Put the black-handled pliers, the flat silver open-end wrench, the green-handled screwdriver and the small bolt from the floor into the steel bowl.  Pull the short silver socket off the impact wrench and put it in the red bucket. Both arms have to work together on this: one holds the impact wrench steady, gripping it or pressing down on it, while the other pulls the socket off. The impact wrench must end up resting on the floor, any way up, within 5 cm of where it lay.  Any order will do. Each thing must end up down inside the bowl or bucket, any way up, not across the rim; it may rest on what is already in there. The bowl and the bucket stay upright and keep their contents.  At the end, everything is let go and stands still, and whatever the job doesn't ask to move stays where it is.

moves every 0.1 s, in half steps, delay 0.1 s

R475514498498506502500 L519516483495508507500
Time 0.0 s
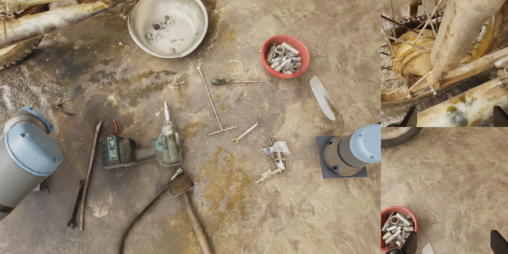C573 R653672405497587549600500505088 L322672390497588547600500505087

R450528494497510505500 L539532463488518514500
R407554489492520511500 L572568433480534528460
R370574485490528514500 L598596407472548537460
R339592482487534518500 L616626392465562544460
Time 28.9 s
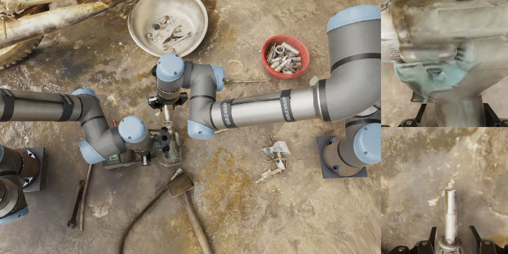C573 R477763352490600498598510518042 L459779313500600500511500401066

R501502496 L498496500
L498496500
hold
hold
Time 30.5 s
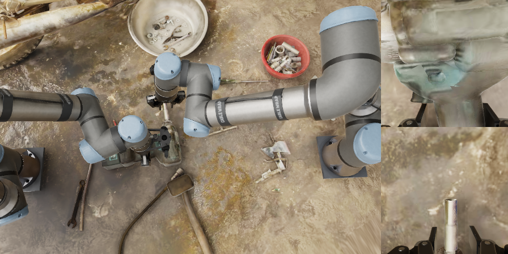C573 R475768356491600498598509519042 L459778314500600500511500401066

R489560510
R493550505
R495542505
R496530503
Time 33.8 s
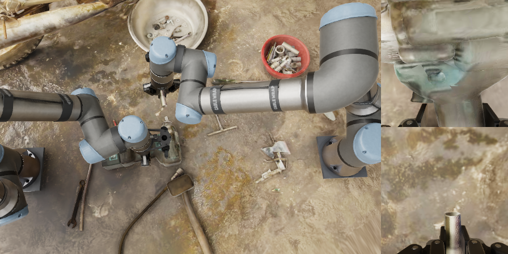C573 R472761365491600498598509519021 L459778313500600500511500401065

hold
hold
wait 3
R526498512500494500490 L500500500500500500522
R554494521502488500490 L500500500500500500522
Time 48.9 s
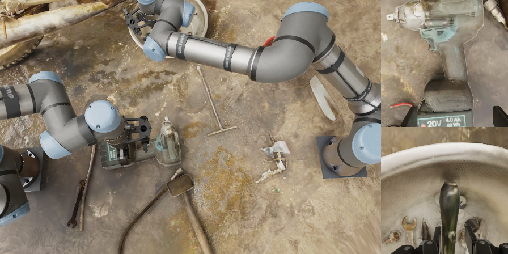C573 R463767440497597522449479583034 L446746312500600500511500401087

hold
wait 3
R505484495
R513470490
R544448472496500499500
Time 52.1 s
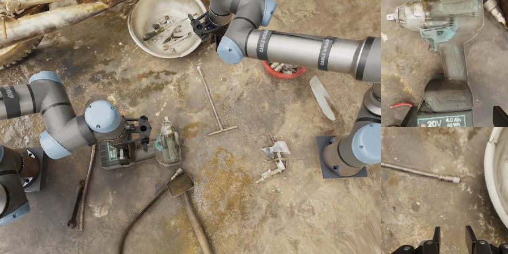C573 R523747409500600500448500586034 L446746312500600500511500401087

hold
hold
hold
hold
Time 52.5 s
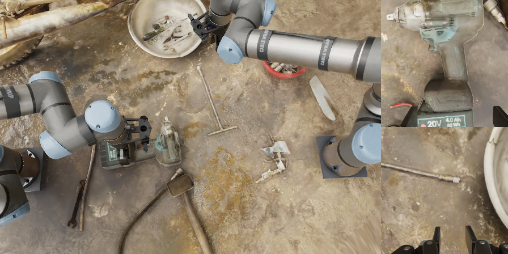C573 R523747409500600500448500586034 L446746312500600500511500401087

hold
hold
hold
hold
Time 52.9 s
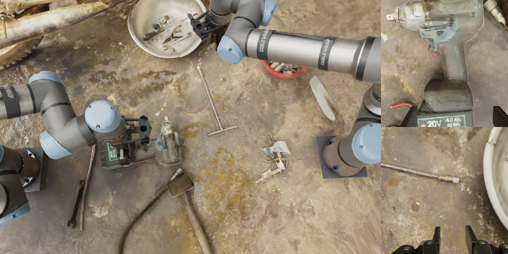C573 R523747410500600500448500586034 L446746312500600500511500401087

hold
hold
hold
hold
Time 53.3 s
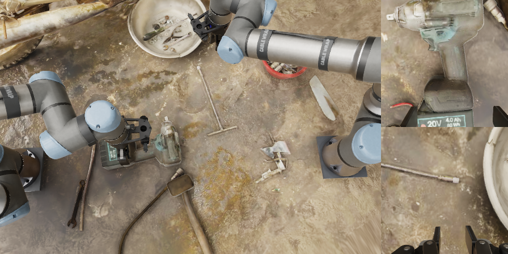C573 R523747410500600500448500586034 L446746312500600500511500401087

done
